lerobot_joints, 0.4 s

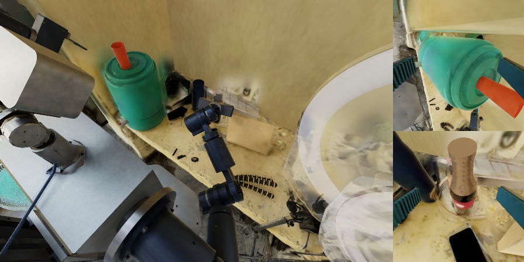R joints 145 -116 37 58 2 -70 -136, 591 2 745, 69 30 -66, 35 -94 -6, 92. L joints 60 -55 -82 -126 -133 53 -109, 257 507 981, 57 2 -82, 82 0 57, 92. Camera 38 -279 1427, 43 33 -84, 60 -80 0
{"right_j1.pos": 145.3, "right_j2.pos": -115.7, "right_j3.pos": 37.0, "right_j4.pos": 58.4, "right_j5.pos": 1.9, "right_j6.pos": -70.0, "right_j7.pos": -136.1, "right_grip.pos": 100, "left_j1.pos": 60.5, "left_j2.pos": -54.6, "left_j3.pos": -82.2, "left_j4.pos": -126.1, "left_j5.pos": -133.5, "left_j6.pos": 52.6, "left_j7.pos": -109.4, "left_grip.pos": 99}

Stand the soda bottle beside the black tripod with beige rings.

{"right_j1.pos": 153.5, "right_j2.pos": -117.0, "right_j3.pos": 36.0, "right_j4.pos": 52.8, "right_j5.pos": 7.9, "right_j6.pos": -72.4, "right_j7.pos": -137.2, "right_grip.pos": 100, "left_j1.pos": 60.5, "left_j2.pos": -54.6, "left_j3.pos": -82.2, "left_j4.pos": -126.1, "left_j5.pos": -133.5, "left_j6.pos": 52.6, "left_j7.pos": -109.4, "left_grip.pos": 99}
